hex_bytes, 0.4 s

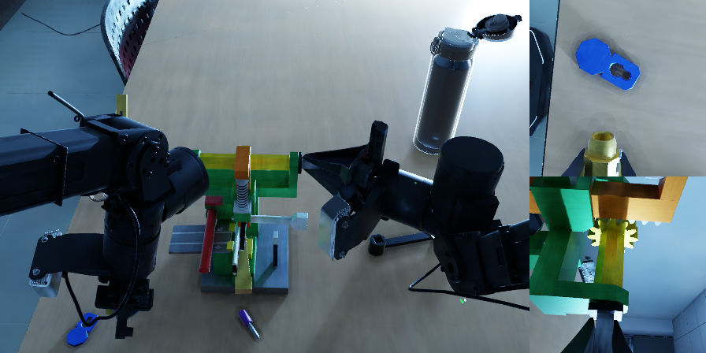R 61 433 524, -85 1 53, 0 -100 2, 10. L -170 557 403, -24 97 0, -9 -2 100, 19. Camera 600, 0 65 76, 100 0 0

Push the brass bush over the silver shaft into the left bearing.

800800800800800800FFF87C85F7687D3774ADEFFF
